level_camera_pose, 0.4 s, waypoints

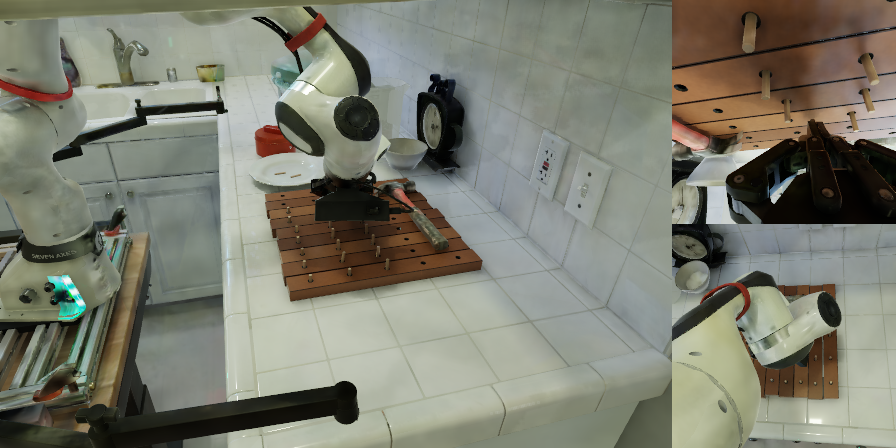R 7 451 851, -6 74 66, -100 -3 -6, 4. Camera 500, 0 52 86, 100 0 0
R502613463494574566400497494004

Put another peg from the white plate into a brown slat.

R503610464495571570400500493000
